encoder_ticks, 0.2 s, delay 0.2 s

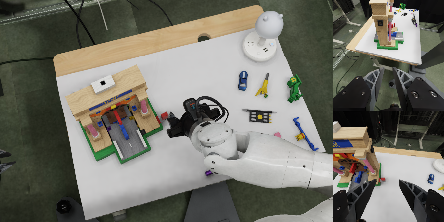R joints -67 -25 30 -125 84 20 -51, 393 -170 226, 66 13 -74, 18 -98 -2, 56. L joints 61 -19 -44 -78 -26 -1 -65, 389 327 222, 15 -61 -78, -97 -24 0, 21. Camera 83 -37 1230, 31 -8 -95, -26 -96 0
1288,1759,2384,621,3008,2271,1471,56,2741,1830,1546,1165,1747,2039,1307,21

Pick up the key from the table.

1262,1857,2390,635,3037,2256,1555,51,2741,1830,1546,1165,1747,2039,1307,22
